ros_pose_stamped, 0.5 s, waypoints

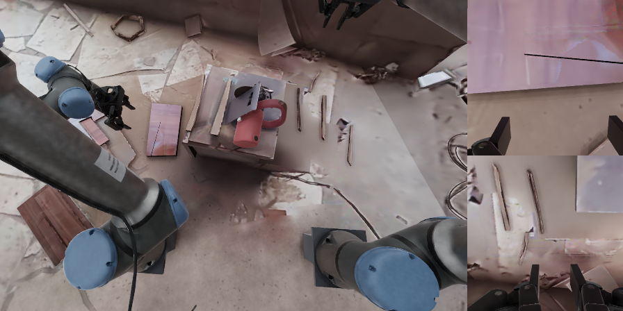R 607 -220 452, 13 -4 -99, 19 98 -1, 30. L 467 483 118, 1 -24 -97, -100 -2 -1, 87. Camera 107 4 841, 29 4 -96, 6 -100 -3
right_pose: {position: {x: 0.6069, y: -0.2203, z: 0.4519}, orientation: {x: 0.094, y: 0.993, z: -0.012, w: 0.069}}
right_gripper: {position: 0.0303}
left_pose: {position: {x: 0.4671, y: 0.4826, z: 0.1178}, orientation: {x: 0.709, y: -0.694, z: 0.091, w: 0.082}}
left_gripper: {position: 0.0871}

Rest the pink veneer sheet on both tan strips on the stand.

right_pose: {position: {x: 0.6068, y: -0.2204, z: 0.4521}, orientation: {x: 0.094, y: 0.993, z: -0.012, w: 0.069}}
right_gripper: {position: 0.0297}
left_pose: {position: {x: 0.4475, y: 0.4724, z: 0.0441}, orientation: {x: 0.729, y: -0.673, z: 0.093, w: 0.079}}
